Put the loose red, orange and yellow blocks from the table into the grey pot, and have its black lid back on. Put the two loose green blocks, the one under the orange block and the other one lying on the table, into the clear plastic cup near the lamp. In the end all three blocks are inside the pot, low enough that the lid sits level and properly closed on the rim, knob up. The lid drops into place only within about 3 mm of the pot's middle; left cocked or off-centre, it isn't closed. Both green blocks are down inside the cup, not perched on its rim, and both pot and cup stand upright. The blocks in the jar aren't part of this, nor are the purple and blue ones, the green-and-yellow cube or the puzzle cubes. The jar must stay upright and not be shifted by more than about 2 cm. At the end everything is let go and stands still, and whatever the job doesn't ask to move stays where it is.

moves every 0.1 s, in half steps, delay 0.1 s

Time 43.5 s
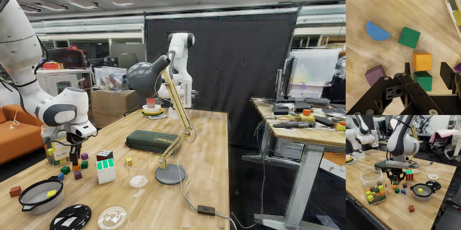C518 R389614421480598509472486595048e391465339

hold
R497500497
R497500497
R497500497
R497500497
R497500497
R499498497
R499498497
hold
R493512495
R487526495498496499500
R486538497
R487544502
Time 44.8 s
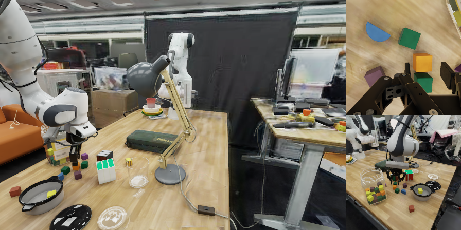C518 R388616420479598507472487595048e390466340

R493534508
R498522512
R501510515
R504504514505498498500
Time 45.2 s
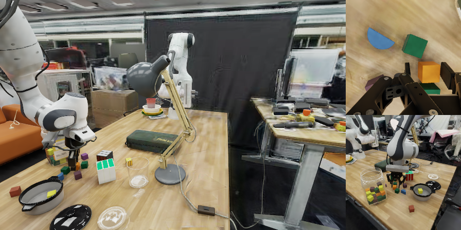C518 R387620419479598506471488595048e390469341

R502500513505498498500
R502502511
R501502509505498498460
R502504505504498499460
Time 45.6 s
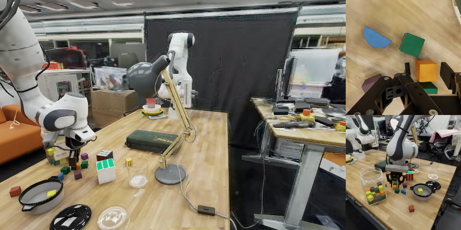C518 R387619420479598507471487595047e390469342

R501504503503498499460
R502502501500498500465
R503500499500500500474
R503500499500500500474
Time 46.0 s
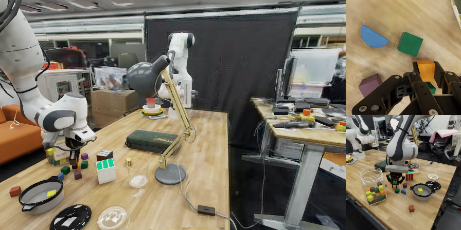C518 R387620421480598508471486595026e390469342

R503500499500500500474
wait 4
R504486495
R508474490
R512448491
R515422493
R512426489
R505440480
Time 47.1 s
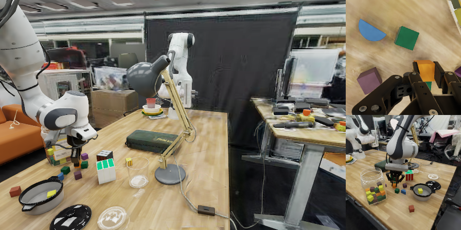C518 R389615423480597511471484594026e391468341

R499460472493498502490
R497474471493498502490
R497480471493498502490
R499480474493498502490
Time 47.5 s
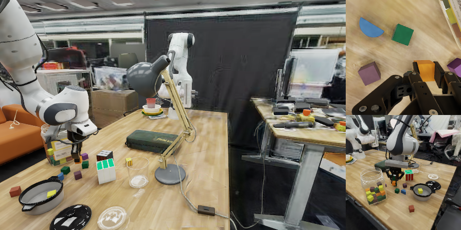C518 R389613423480597511471484594026e391465339

R499480478
R498482487
R498488493
R499496497
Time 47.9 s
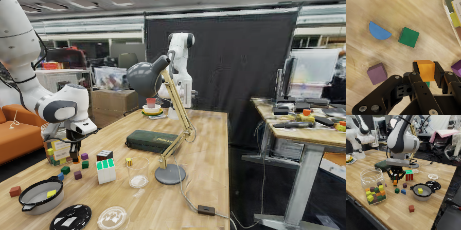C518 R389610420479597508471486595026e390463337

hold
R499506502
R501506504
R501506504
